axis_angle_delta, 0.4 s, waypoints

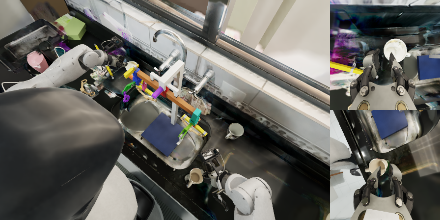R 353 -228 112, 9 57 -82, 90 -40 -18, 23. L 572 466 95, 69 -13 -71, -8 -99 10, 24. Camera 149 -174 931, 35 28 -89, 62 -78 0

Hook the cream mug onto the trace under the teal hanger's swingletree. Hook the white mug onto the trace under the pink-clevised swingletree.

right position: -0.6 -0.9 -0.4; rotation: -0.66 -0.05 0.75 4.3; gripper: 2.4
left position: 0.0 0.0 0.0; gripper: 2.4
